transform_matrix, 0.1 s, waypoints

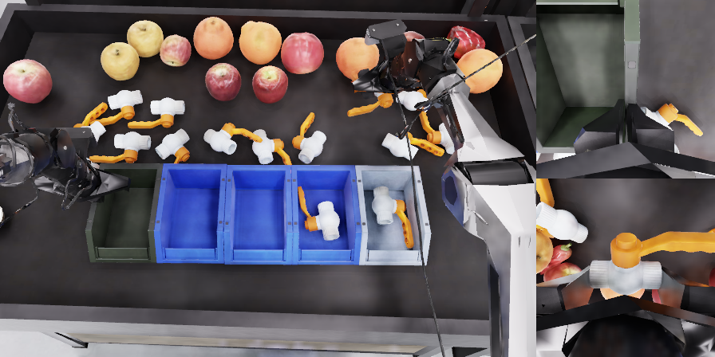R 616 -232 111, 49 7 -87, -24 97 -6, 70. L 377 310 77, 15 -1 -99, 0 100 -1, 2. Camera -3 1 845, 48 0 -88, 0 -100 1
right matrix: -0.838 -0.245 0.487 0.616 -0.242 0.968 0.069 -0.232 -0.488 -0.061 -0.870 0.111; gripper: 0.070
left matrix: -0.988 0.004 0.153 0.377 0.002 1.000 -0.012 0.310 -0.153 -0.012 -0.988 0.077; gripper: 0.002

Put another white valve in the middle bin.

right matrix: -0.837 -0.251 0.487 0.615 -0.249 0.966 0.071 -0.231 -0.488 -0.061 -0.871 0.113; gripper: 0.054
left matrix: -0.989 0.002 0.150 0.375 0.000 1.000 -0.013 0.312 -0.150 -0.012 -0.989 0.073; gripper: 0.000
